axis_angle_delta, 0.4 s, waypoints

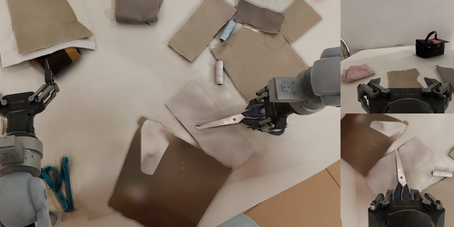R 315 -215 48, 10 36 -93, 97 -23 1, 39. L 547 211 145, 95 -16 -26, -16 -99 2, 102. Camera 144 20 1114, 21 -7 -97, -30 -95 0

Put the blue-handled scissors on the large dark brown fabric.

right position: -7.1 15.1 -0.2; rotation: 0.06 0.12 0.99 3.9; gripper: 0.0
